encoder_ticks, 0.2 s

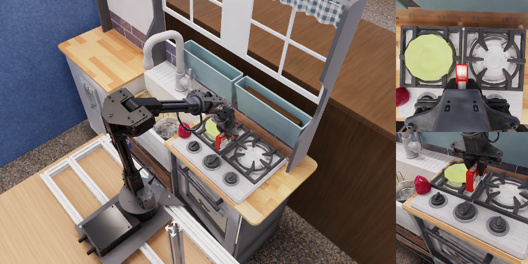R joints -2 -4 34 3 38 -8, 301 -6 91, 34 1 -94, 5 -100 1, 15. Camera -178 -424 825, 43 49 -76, 75 -66 0
2020,2005,2432,2086,2478,1962,15

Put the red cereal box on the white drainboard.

2020,2003,2426,2085,2480,1962,0
